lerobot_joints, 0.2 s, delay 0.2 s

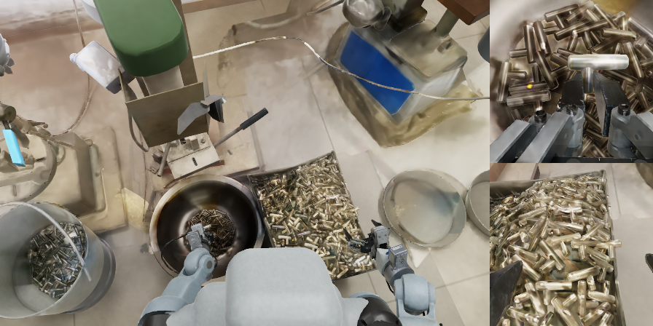R joints -121 69 70 134 28 -28 -29, 303 -335 380, 79 21 -58, 25 -97 -1, 101. L joints 81 -66 -7 -98 -53 20 -38, 373 210 78, 58 4 -81, 26 -96 14, 10. Camera 0 46 1542, 42 -1 -91, -3 -100 0
{"right_j1.pos": -121.3, "right_j2.pos": 69.5, "right_j3.pos": 69.7, "right_j4.pos": 134.4, "right_j5.pos": 27.8, "right_j6.pos": -27.9, "right_j7.pos": -29.1, "right_grip.pos": 100, "left_j1.pos": 81.1, "left_j2.pos": -66.1, "left_j3.pos": -6.8, "left_j4.pos": -97.9, "left_j5.pos": -52.9, "left_j6.pos": 20.0, "left_j7.pos": -37.6, "left_grip.pos": 10}

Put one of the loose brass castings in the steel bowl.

{"right_j1.pos": -121.3, "right_j2.pos": 69.5, "right_j3.pos": 69.7, "right_j4.pos": 134.4, "right_j5.pos": 27.8, "right_j6.pos": -27.9, "right_j7.pos": -29.1, "right_grip.pos": 100, "left_j1.pos": 78.2, "left_j2.pos": -68.3, "left_j3.pos": -5.0, "left_j4.pos": -92.5, "left_j5.pos": -51.6, "left_j6.pos": 18.4, "left_j7.pos": -36.3, "left_grip.pos": 0}
